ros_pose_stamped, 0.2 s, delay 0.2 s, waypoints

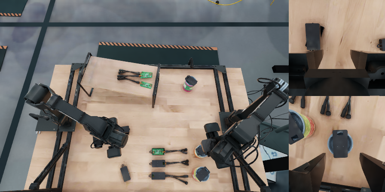R -154 -276 157, -2 16 -99, 98 19 1, 44. L -107 159 78, 3 -21 -98, -98 -19 1, 56. Camera -301 31 1027, 42 0 -91, 1 -100 1
right_pose: {position: {x: -0.1542, y: -0.2759, z: 0.1567}, orientation: {x: -0.634, y: -0.769, z: -0.057, w: 0.061}}
right_gripper: {position: 0.0444}
left_pose: {position: {x: -0.1075, y: 0.1588, z: 0.0777}, orientation: {x: 0.766, y: -0.634, z: 0.077, w: 0.070}}
left_gripper: {position: 0.0559}

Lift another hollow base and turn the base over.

right_pose: {position: {x: -0.1533, y: -0.2769, z: 0.1441}, orientation: {x: -0.632, y: -0.770, z: -0.057, w: 0.060}}
right_gripper: {position: 0.0450}
left_pose: {position: {x: -0.0988, y: 0.1583, z: 0.0748}, orientation: {x: 0.770, y: -0.630, z: 0.077, w: 0.071}}
